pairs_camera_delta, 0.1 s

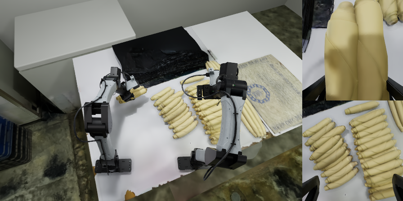R 278 -37 793, -4 2 100, 100 -6 4, 98. L -127 -39 1027, 42 22 88, 49 76 -43, 65. Camera 985, 0 -49 -87

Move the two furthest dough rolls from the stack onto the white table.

R: position x=+0 y=+0 z=+0 | L: position x=-31 y=+18 z=-5 rotation rx=-0.2 ry=+2.4 rz=+2.1 grip=-2
